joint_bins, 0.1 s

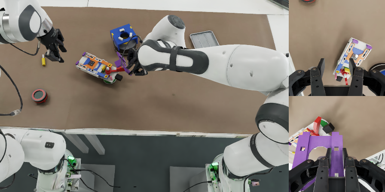R joints 13 -2 33 -128 36 143 79, 369 74 177, -2 49 -87, -85 -47 -25, 25. L joints -7 -29 2 -139 -8 111 -87, 396 365 233, 0 -15 -99, 100 -3 0, 52. Camera -181 9 1031, 44 0 -90, 3 -100 2

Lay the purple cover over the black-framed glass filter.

126 131 125 131 135 122 125 0 126 132 127 130 122 131 124 150
